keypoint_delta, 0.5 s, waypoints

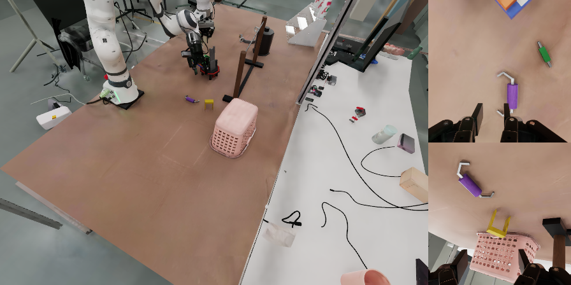R -34 719 1021, 25 59 -77, 83 28 49, 70. L -25 753 1465, 6 100 0, -99 6 -10, 30. Camera 871, 5 81 58, 100 -6 0

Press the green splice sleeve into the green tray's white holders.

R556511365439575572476532517 L406554442527490431505496470
